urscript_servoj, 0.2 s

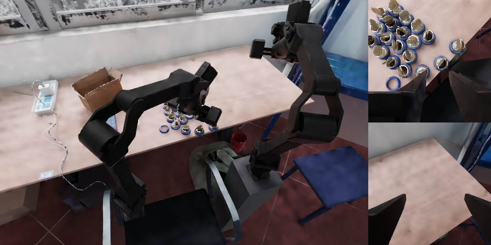R joints -27 70 74 -45 -1 1, 315 -387 270, 68 -32 -66, -45 -90 -2, 86. L joints -55 92 72 -48 -7 -8, 231 -57 124, 32 -23 -92, -70 -71 -6, 32. Camera -214 121 658, 61 -18 -77, -29 -96 0
servoj([-0.4682, 1.2272, 1.2872, -0.7831, -0.0213, 0.0094]) # right
rq_move(1) # right
servoj([-0.9539, 1.6005, 1.2601, -0.8447, -0.1233, -0.1421]) # left
rq_move(160) # left

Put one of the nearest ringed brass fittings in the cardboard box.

rq_move(0) # right
servoj([-1.0850, 1.7868, 1.3633, -0.7802, -0.2613, -0.3185]) # left
rq_move(164) # left
